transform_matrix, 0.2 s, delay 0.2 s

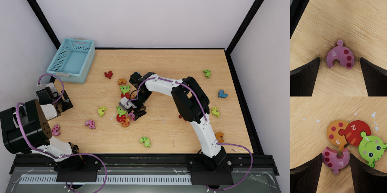R 236 63 31, -53 55 -65, 73 69 -1, 49. L 297 458 19, 62 33 -71, 47 -88 0, 76. Camera -119 -3 849, 50 0 -86, 0 -100 0
right matrix: -0.440 0.727 -0.528 0.236 0.477 0.687 0.548 0.063 0.761 -0.010 -0.649 0.031; gripper: 0.049
left matrix: 0.625 0.470 0.623 0.297 0.332 -0.883 0.333 0.458 0.707 -0.002 -0.707 0.019; gripper: 0.076

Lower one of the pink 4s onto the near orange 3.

right matrix: -0.452 0.727 -0.517 0.232 0.479 0.686 0.547 0.068 0.753 0.000 -0.658 0.031; gripper: 0.037
left matrix: 0.625 0.470 0.624 0.297 0.331 -0.883 0.334 0.458 0.708 -0.002 -0.707 0.019
